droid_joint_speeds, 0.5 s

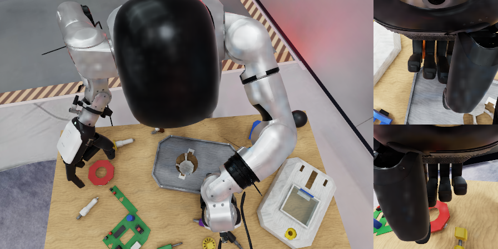R joints 22 -24 -2 -47 -15 38 -37, 116 -247 223, 39 33 -86, 63 -78 -1, 95, tips 11 57 192, -9 212 191, -14 78 131, -32 80 122, -51 87 115. L joints -111 34 -76 18 11 60 -69, 203 76 232, -83 -27 -49, -51 0 86, 37, tips -56 -91 194, -71 -176 185, -50 -79 119, -66 -79 108, -83 -84 96. Camera 295 -6 895, -39 5 -92, 13 99 0

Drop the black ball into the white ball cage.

[0.00, 0.00, 0.00, 0.00, 0.00, 0.00, 0.00, 0.04, 0.000, 0.000, 0.000, 0.000, 0.000, 0.000, 0.000, 0.000, 0.000, 0.000, 0.000, 0.000, 0.000, 0.000, 0.000, 0.13, 0.19, 0.09, -0.56, 0.10, 0.36, 0.21, 0.35, 0.005, 0.022, -0.006, 0.000, -0.024, -0.003, 0.000, 0.000, 0.000, 0.000, 0.000, 0.000, 0.000, 0.000, 0.000]
